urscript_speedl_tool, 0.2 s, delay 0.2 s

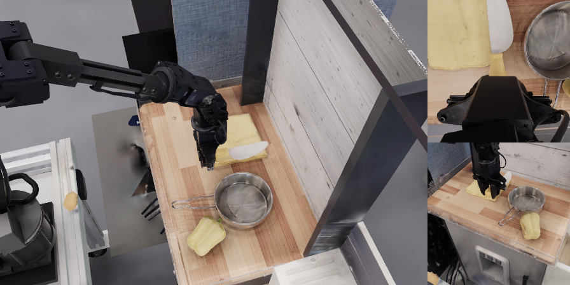R -16 620 409, 1 100 0, 20 0 -98, 26. Camera 673, 0 82 58, 100 0 0

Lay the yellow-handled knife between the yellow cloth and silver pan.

speedl(in_tool([-0.001, -0.003, -0.006, 0.00, 0.00, 0.00]), a=5)
rq_move(255)
